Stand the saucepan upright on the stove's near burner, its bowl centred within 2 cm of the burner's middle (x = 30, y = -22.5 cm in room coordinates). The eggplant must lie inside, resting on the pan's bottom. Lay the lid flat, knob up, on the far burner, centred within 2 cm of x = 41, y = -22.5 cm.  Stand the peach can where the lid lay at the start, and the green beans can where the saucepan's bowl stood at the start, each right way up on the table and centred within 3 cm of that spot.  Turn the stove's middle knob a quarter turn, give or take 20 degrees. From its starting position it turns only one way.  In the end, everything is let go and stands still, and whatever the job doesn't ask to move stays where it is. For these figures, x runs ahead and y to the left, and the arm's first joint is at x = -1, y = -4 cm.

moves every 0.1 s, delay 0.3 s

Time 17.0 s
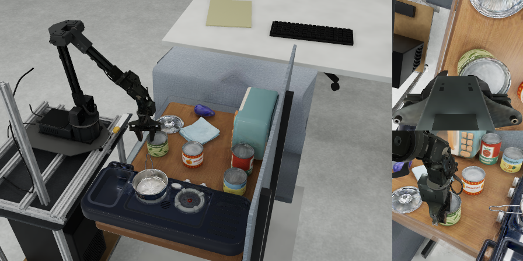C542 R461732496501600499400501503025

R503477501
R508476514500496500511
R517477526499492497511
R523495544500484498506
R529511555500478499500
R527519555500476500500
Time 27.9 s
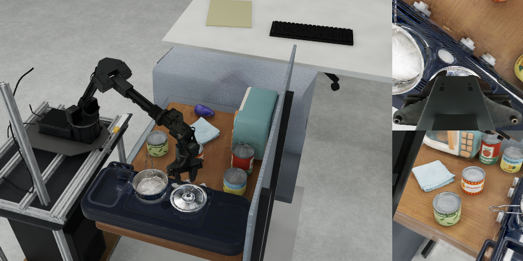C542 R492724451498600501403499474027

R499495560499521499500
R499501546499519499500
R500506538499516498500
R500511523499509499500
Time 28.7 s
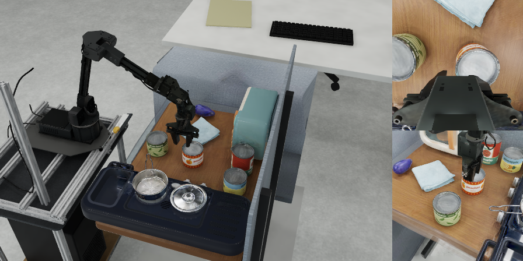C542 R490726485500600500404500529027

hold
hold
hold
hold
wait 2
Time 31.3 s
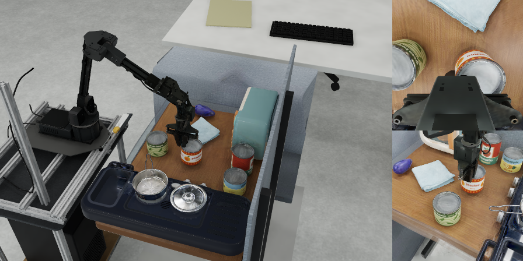C542 R490728486500600500404500529006

R500495499
R501496498
hold
hold
hold
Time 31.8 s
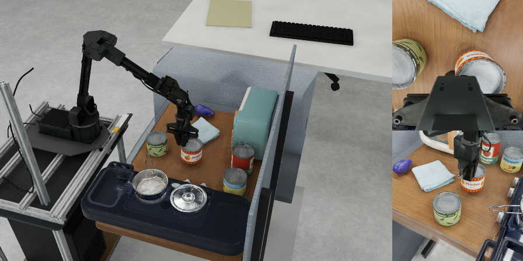C542 R490727486500600500404500529006

hold
R498492504
R496484509
R487483529
R479487547
R473493562
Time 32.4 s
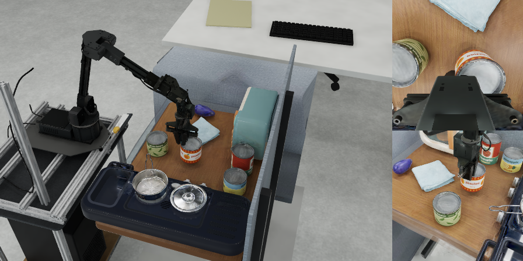C542 R489724486499600500404499529006

R474496567499496500495
R476499565499495499495
R477503561500494498495
R480512552500495498495
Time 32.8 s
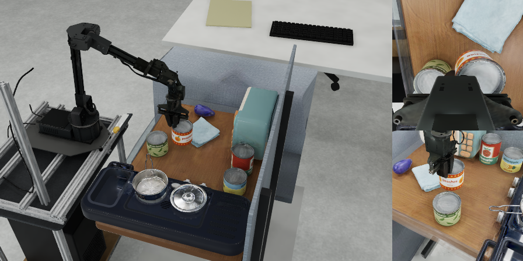C542 R480720506499600500406499534006

R482518544500495499495
R487524530500496500495
R491527520500496500495
R495524509
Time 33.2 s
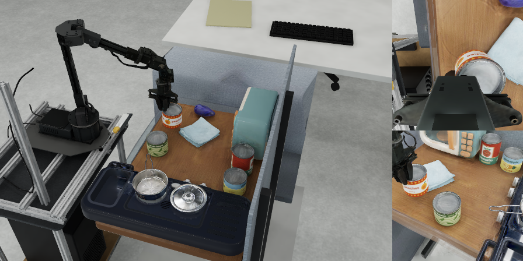C542 R472723526500600501405500532006

R496519503
R498511501
R499506501
R499504501
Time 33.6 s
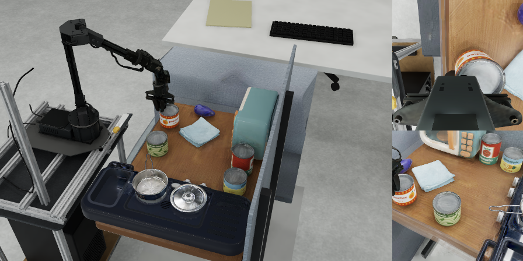C542 R470730530502600501404501529006

R500504501
R500504500
R499504500
R499502500
hold
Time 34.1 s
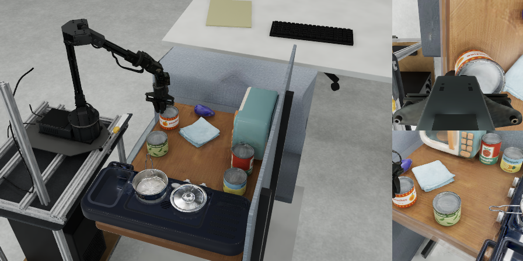C542 R470731531502600501404501529006

hold
R500501500499500500521
R500501500499500500521
R500501500500500501515
hold
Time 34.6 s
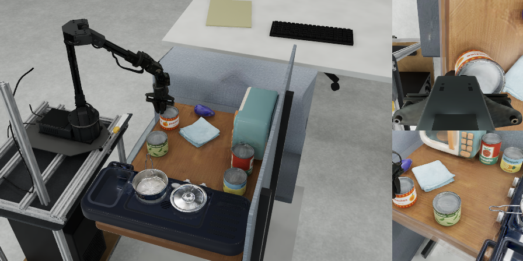C542 R470731531502600500404502529011

hold
hold
hold
R501493500
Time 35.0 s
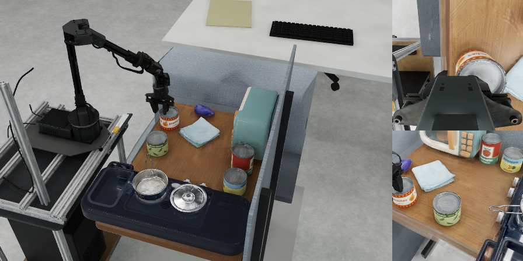C542 R470732531501600500404501529025

R501487500
R505481501501502500500
R509479501501504500500
R519484502504516500525
R526490504507528501525
R533496504509536502514
R537503503510541505500
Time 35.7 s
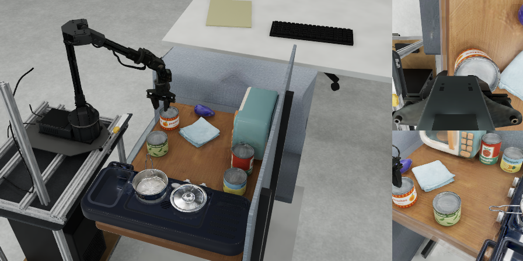C542 R473726532500600502407500536037

R538504503511544506500
R538505502512547506500
R534505501512548506500
R531505502512548505500
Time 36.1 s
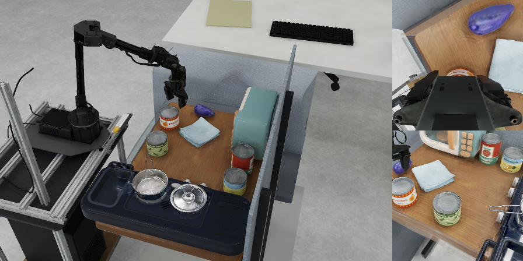C542 R487725536502599517442487580050

R527507501511545503500
R523507502511542502500
R515510502510536503500
R509511503508530502500
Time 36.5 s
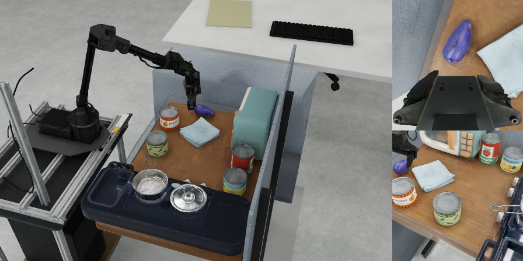C542 R498727538510595530506469595050

R505510503504518501500
R502507503502506501500
R501503502
hold
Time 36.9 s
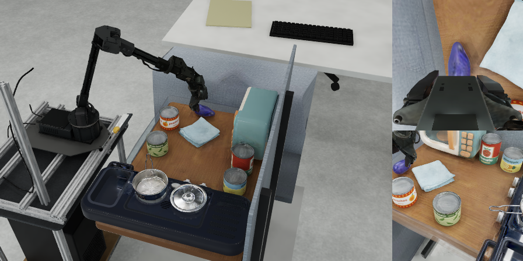C542 R504730539522591534544460580050

hold
hold
hold
hold
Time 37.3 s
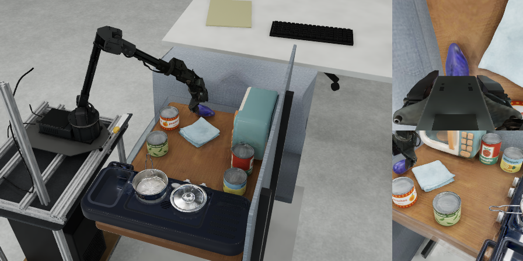C542 R504731539522591534545459579050

hold
R502507504
R503513507
R504517508
R505516508
R503513507
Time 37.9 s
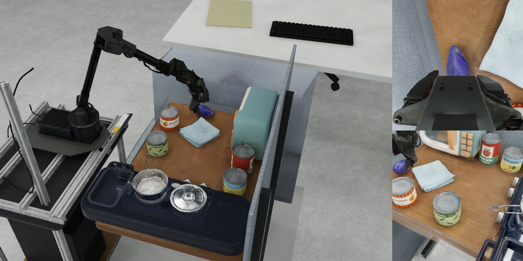C542 R505733540523591534547459578050

R503509506
R502504504500499500460
R501501503499498500460
R502499502499499499464
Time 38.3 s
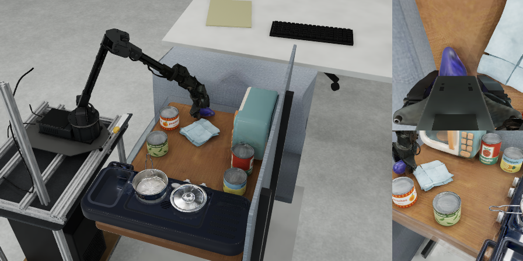C542 R505739542522592534549460578050

R501499502500499499465
R501499502500499499465
R501499502500498499465
R498492497
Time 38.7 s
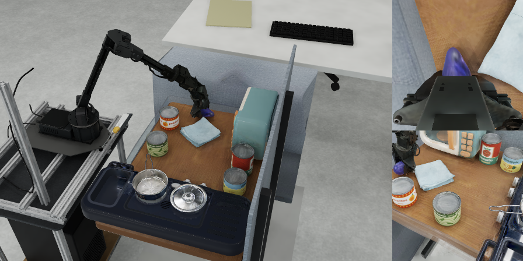C542 R505740542522592534548460578036

R496485494
R495485492
R496485491
R496491494
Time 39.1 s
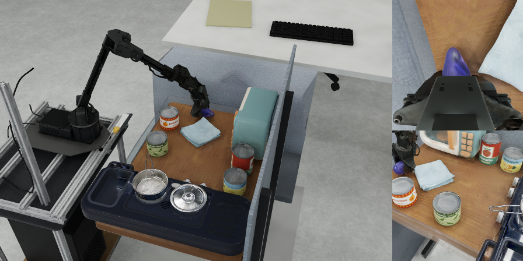C542 R506739542522591534548459578036

R497496495
R497499496
R497500497
R497499496
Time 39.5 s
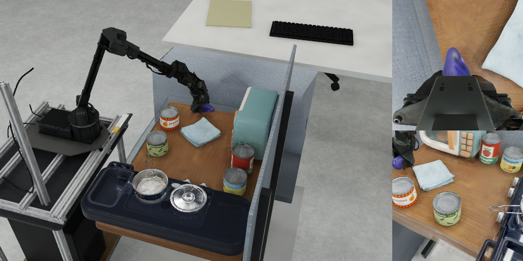C542 R506735542524591535546458578036

R498499497
hold
hold
hold
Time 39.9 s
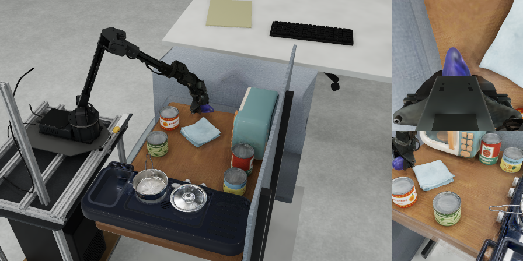C542 R505735541523591535547458578036

hold
R496491495499497500490
R493483489498494500490
R489476470496486498490
R483474454495480497490
R480478438494478496490
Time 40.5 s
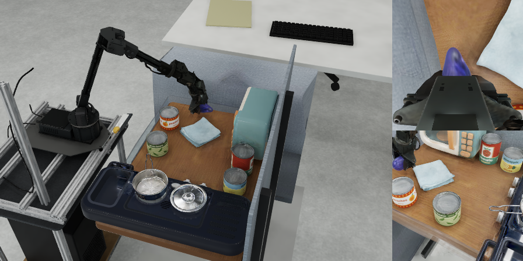C542 R503732539520592534543460581036

R479485430493476496490
R479487427492473497490
R480487426492472497490
R479488427492471496490
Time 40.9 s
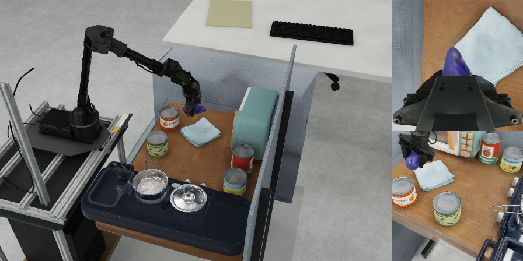C542 R495724519510594531504468595036

R479489426491470495490
R477490426491470495490
R475491427491470496490
R475492428491472496490
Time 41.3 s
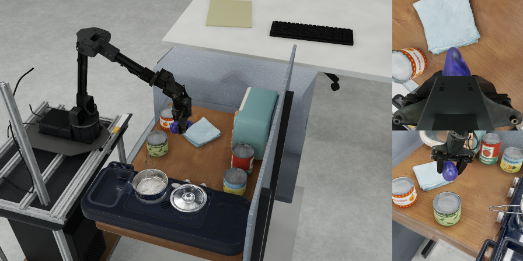C542 R485721492500597522455480587036

R474493429492473497490
R475494433493476497490
R476496437493479498490
R480505445494484498490
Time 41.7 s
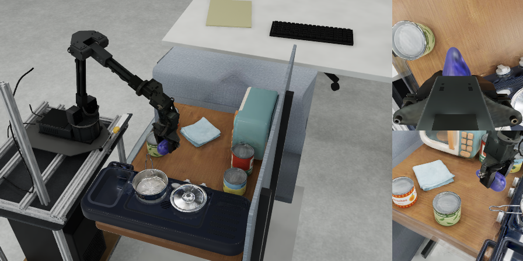C542 R476716465499600508417495555036

R484515454496489498490
R489525474498495499490
R495531488
R499525496
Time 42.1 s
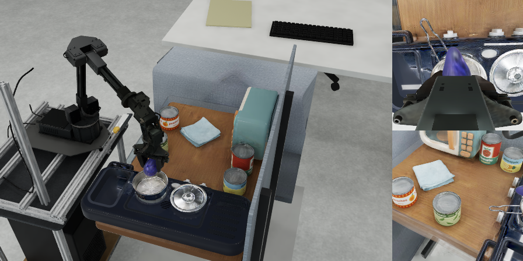C542 R469716445500600501404499529036

R501521500
R501511499
R501505499
R502503498
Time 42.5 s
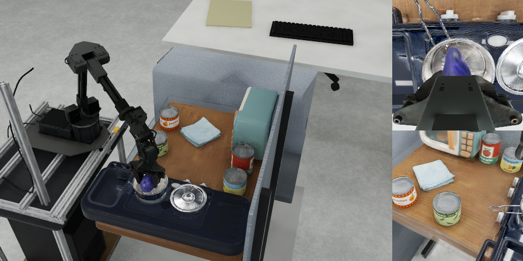C542 R468724441501600499404501529036

R502503498
R502503498
R502503498
R501502499
hold
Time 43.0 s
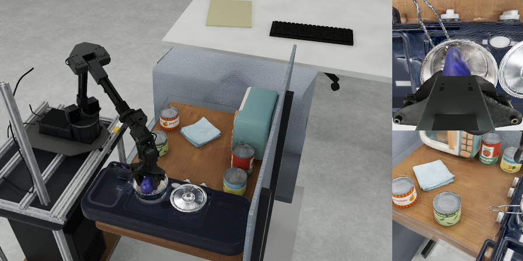C542 R468725441501600499404501529036

hold
hold
R500500500500500500514
R500500500500500500510
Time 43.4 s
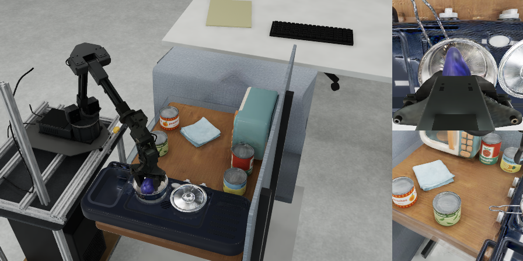C542 R468726441501600499404501529036

R500500500500500500508
hold
hold
hold
R500485501
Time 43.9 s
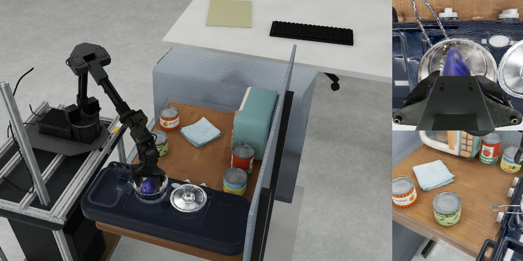C542 R468726441501600499404501529045

R499471502
R511469512500500503494
R525469520498500504494
R542493532497499507500
R558512542497496509500
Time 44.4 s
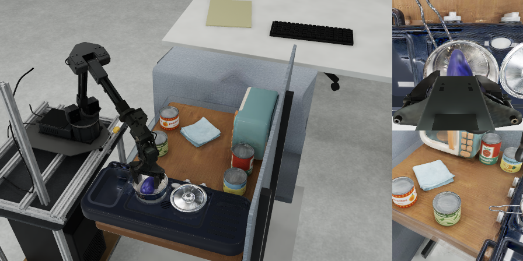C542 R467721442498600500405498530043

R560525543498494510500
R554535542499495512500
R537538530499496510500
R524539520499496508500
